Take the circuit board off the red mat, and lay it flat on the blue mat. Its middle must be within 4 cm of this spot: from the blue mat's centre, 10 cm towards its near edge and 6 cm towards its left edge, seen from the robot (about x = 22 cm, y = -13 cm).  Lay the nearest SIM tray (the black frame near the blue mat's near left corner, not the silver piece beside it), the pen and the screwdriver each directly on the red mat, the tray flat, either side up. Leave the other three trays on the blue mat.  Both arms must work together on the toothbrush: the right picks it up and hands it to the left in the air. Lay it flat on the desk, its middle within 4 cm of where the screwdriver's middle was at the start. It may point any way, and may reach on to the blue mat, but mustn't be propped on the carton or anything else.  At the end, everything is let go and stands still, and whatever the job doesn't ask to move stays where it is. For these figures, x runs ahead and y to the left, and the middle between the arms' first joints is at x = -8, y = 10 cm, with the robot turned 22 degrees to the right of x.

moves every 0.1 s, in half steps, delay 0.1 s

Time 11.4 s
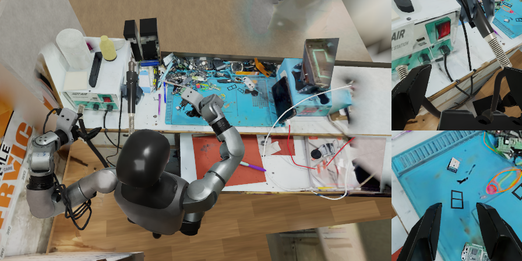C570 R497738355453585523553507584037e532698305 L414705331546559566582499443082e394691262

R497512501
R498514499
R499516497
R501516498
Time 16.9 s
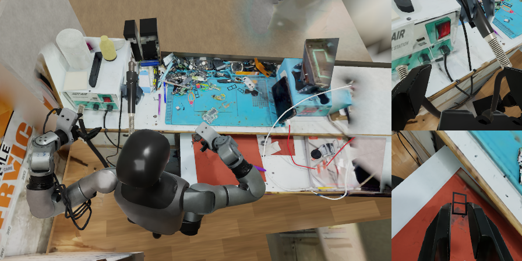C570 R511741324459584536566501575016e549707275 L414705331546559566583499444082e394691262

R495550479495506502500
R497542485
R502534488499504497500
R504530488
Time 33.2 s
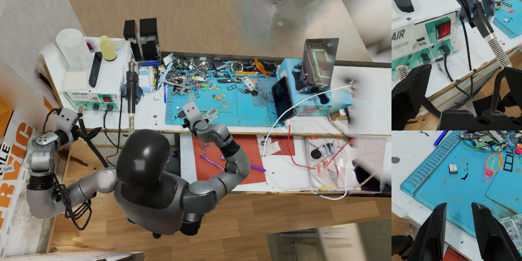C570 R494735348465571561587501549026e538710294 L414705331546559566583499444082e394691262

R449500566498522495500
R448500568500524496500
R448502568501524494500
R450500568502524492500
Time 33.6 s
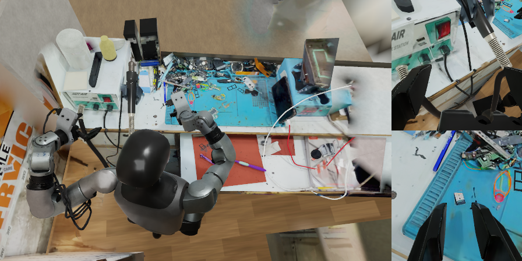C570 R485736358473574562593501538026e526710304 L414705331546559566583499444082e394691262

R452502569504524493500
R454502569504524493500
R467500557506520494500
R474500549506516494500
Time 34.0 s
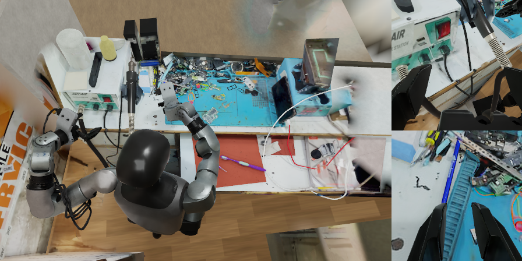C570 R475738368484575564597499525026e513706310 L414705331546559566583499444082e394691262

R476498544506514494500
R473494542507512495500
R480494537507510495500
R486494531507506495500
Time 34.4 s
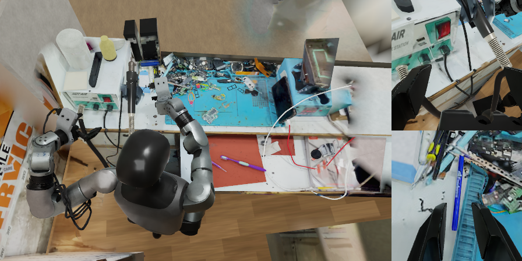C570 R471740375490575565599499516026e503701312 L414705331546559566583499444082e394691262

R492490523506502494500
R497492514507500495500
R499496511508500493500
R495494509510496494500
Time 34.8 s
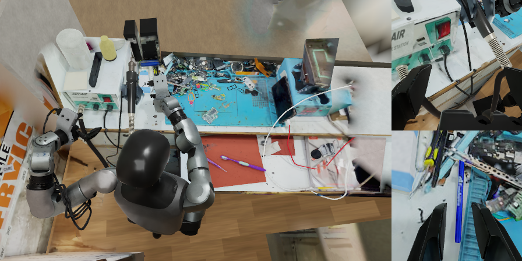C570 R470742377493576565599499513026e497698312 L414705331546559566583499444082e394691262

R495494509508496493500
R495494509507496495500
R494496508507496495500
R495492509507496495500
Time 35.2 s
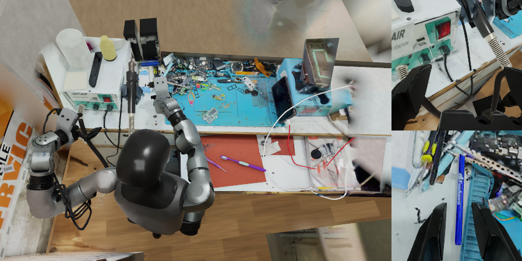C570 R470744377493576565599498513026e497699312 L414705331546559566583499444082e394691262

R494488508507496495500
R494486508507496495500
R494484508507496495500
R494484508507496495500
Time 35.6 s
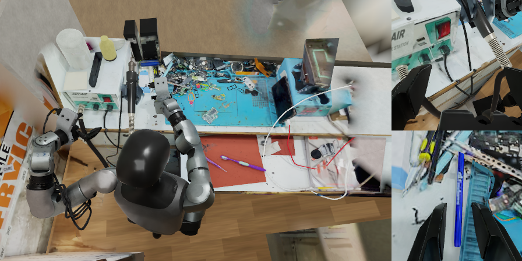C570 R470745377493576565599498512026e497699312 L414705331546559566583499444082e394691262

R494484508507496495500
R494484506506496497500
R495488504505498498500
R496492503
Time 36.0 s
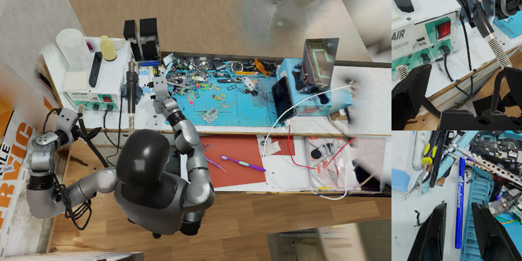C570 R470744378493574567599497514026e496699312 L414705331546559566583499444082e394691262

hold
hold
hold
R502510501
R502518501
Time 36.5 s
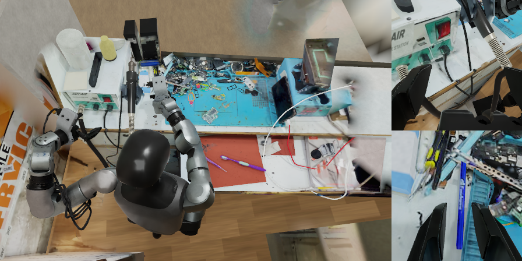C570 R469743378493573568599496514026e497699312 L414705331546559566583499444082e394691262

R503522499
R503522499
R501514498
R501508498
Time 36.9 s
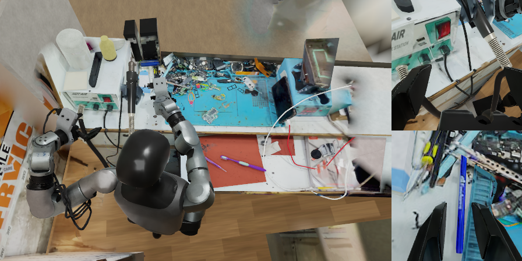C570 R470745378493573568599496514026e496700311 L414705331546559566583499444082e394691262

R502508496496500498480
R502508496496500498480
R504508497497502496489
R505506498
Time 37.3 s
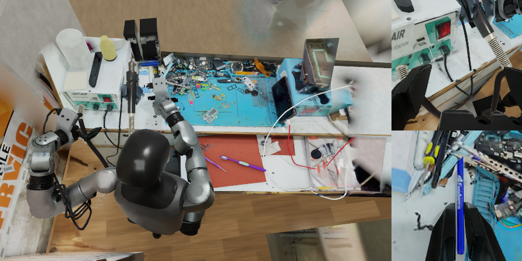C570 R469746378493573568599496514008e495699311 L414705331546559566583499444082e394691262

R504506497
R502506496
R505496487
R509486480
